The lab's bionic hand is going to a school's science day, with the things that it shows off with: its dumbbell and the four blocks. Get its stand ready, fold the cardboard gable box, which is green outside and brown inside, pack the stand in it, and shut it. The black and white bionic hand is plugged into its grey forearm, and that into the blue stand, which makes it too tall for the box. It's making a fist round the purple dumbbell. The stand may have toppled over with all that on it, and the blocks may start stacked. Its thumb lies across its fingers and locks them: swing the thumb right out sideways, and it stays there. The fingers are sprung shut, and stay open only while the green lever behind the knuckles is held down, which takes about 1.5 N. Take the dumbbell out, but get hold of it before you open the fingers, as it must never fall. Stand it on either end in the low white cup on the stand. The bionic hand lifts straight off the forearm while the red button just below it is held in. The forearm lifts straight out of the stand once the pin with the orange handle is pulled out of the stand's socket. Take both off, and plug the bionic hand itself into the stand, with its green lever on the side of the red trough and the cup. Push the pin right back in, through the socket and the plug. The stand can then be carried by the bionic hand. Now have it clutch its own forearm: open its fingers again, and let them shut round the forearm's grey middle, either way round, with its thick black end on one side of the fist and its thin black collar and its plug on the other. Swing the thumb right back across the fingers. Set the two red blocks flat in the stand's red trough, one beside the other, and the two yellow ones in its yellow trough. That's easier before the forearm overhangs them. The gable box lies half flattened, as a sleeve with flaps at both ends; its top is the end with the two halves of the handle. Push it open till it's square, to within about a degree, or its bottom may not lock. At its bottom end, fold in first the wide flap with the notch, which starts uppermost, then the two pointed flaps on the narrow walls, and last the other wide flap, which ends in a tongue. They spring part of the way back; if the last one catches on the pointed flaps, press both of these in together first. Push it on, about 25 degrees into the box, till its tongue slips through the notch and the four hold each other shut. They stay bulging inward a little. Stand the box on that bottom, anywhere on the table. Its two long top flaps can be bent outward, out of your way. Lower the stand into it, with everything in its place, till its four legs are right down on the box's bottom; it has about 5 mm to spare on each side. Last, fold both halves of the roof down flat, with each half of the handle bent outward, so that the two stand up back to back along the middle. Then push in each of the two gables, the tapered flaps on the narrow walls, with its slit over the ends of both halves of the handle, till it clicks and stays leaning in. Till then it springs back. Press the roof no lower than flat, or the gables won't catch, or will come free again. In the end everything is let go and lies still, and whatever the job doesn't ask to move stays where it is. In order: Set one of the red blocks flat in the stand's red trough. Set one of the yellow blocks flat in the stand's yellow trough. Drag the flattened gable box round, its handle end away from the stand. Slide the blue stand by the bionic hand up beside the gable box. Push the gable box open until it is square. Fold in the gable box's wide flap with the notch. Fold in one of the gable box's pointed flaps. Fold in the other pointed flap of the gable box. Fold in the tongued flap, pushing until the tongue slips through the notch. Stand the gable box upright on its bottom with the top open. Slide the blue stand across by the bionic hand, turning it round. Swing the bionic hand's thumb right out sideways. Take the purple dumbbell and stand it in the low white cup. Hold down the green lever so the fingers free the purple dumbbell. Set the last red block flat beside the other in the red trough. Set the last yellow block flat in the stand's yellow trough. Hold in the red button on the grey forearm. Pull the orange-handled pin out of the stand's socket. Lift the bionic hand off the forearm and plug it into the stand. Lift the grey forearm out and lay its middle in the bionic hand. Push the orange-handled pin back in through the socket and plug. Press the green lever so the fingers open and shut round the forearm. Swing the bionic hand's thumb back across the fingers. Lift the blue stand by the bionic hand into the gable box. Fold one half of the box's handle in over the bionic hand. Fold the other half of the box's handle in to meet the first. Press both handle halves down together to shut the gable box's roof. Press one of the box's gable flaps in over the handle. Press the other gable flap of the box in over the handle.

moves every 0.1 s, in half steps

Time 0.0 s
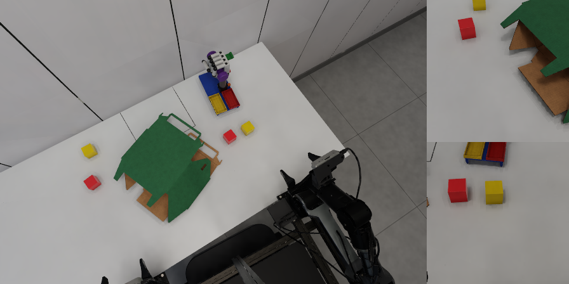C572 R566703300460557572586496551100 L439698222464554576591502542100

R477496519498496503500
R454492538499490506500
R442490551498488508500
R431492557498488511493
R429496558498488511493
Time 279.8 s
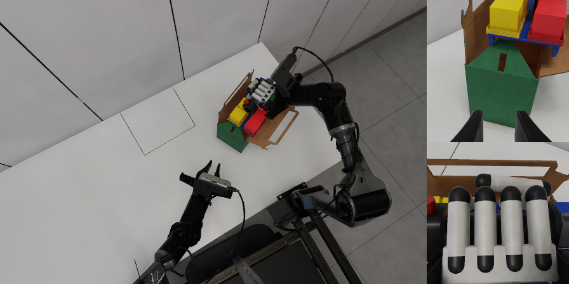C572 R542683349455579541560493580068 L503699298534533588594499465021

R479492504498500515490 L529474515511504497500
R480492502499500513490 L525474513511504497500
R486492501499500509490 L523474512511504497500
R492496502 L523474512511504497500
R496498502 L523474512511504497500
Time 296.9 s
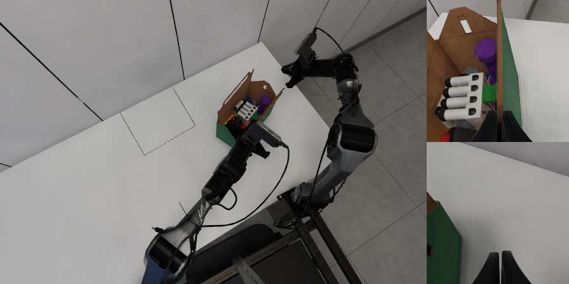C572 R563705389442569544559498581000 L535701331541555573577521440002

L455506534477502468498
L456512535479500469498
L458520536482500475498
L461528535486500480498
L471522525493498489498
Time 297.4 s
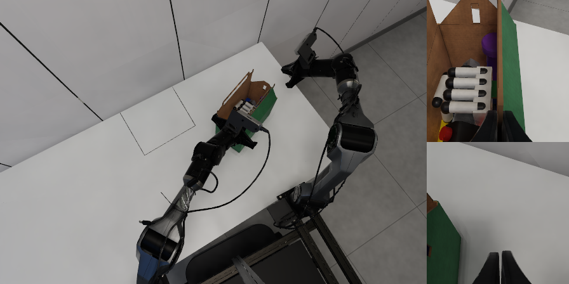C572 R563705389442569544559498581000 L527702336552556564578498438002

L483516518497498494498
L491510511
L494510510
L494510510
L494510510
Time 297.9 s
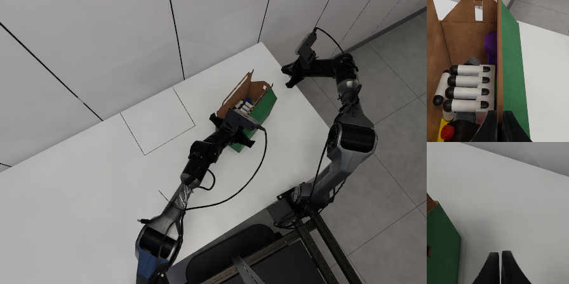C572 R563705389442569544559498581000 L526703337553556563578496438002

L494508510
L495508509
L496506507501498498514
L500502504501498498511
L501502503500498500507
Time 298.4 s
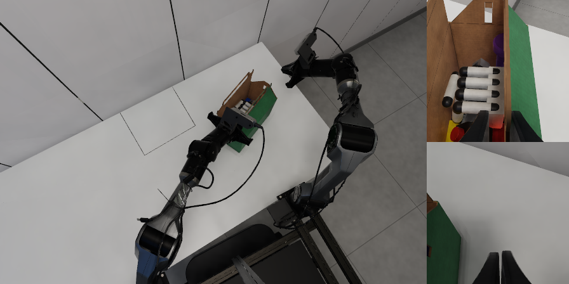C572 R563705389442569544559498581000 L524703339552555565580496440013

L506504494
L506504494
L506504494
L497486482
L486468469
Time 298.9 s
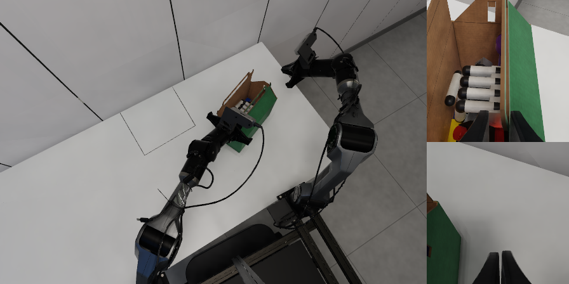C572 R563705389442569544559498581000 L523703338551556565580496440013

L478454459
L472444458
L478460471
L487482483
L491498492
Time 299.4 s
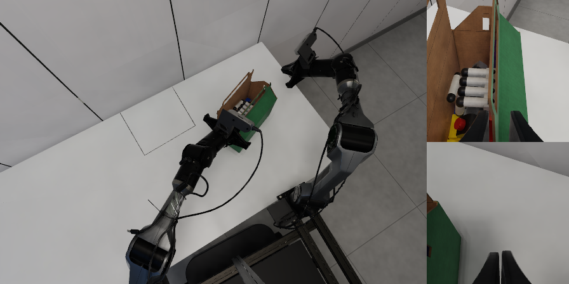C572 R563705389442569544559498581000 L521695333552554566579497439013

L492506493
L492504493
L494504494
L468474502502500501500
L446446510507500500500
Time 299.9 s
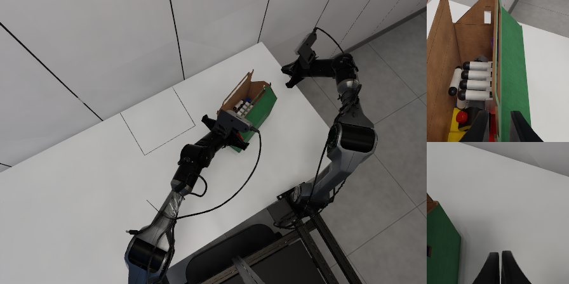C572 R563705389442569544559498581000 L519695333552556565580496440013

L425458516510500499508
L426476519513502498508
L440498515510502499505
L458520512507502500500
L473524510507500500500
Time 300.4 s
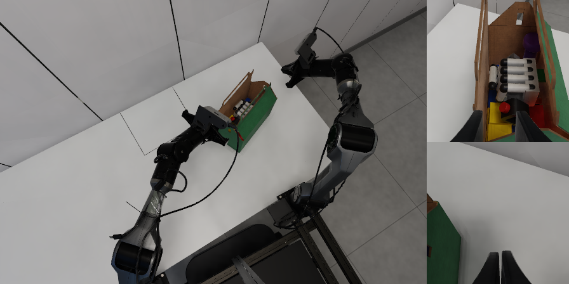C572 R563705389442569544559498581000 L504693336552553567579500439021

L483522509507500500500
L486514508506500497500
L488510509506498497500
L490508508
L489508507
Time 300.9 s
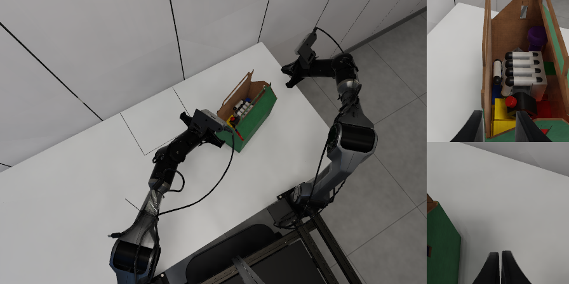C572 R563705389442569544559498581000 L502698336552551568579501439021

L489508507
L489510507
L491508507
L494504506
L498504503
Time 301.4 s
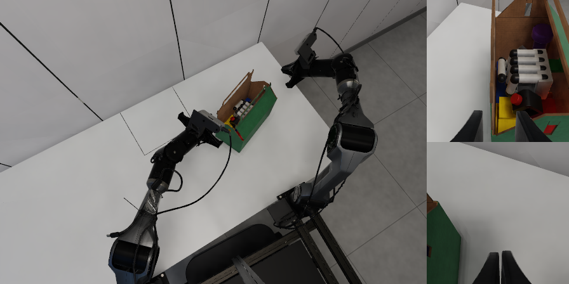C572 R563705389442569544559498581000 L501699336552551568579501439021

L500502504
L500502504
L500500504
L498502503
hold
